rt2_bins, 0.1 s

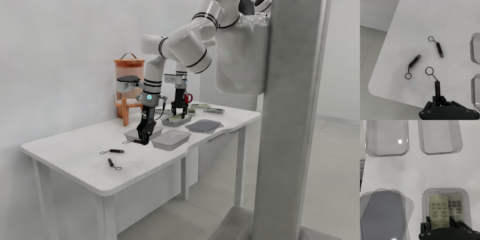R 367 -115 47, 0 9 -100, 100 0 0, 43. L 207 332 83, 17 2 -98, 16 -99 1, 11. Camera -394 1014 425, 53 -80 -28, -83 -56 0

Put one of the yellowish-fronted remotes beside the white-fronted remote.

0 128 128 127 127 129 126 28 128 128 128 128 128 128 255
